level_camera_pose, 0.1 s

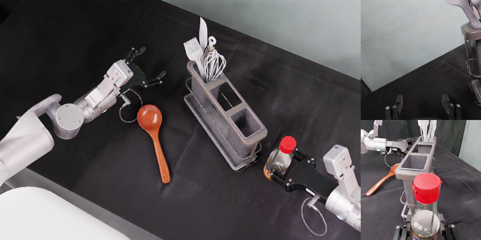R 216 908 355, -66 31 69, 73 1 69, 47. L -73 926 618, 69 14 71, 64 33 -69, 71. Camera 1003, 0 89 45, 100 0 0
R554727339434531569573501569047 L482731404569514571564533431071

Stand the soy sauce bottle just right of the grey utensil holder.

R556726341435531570573500568029
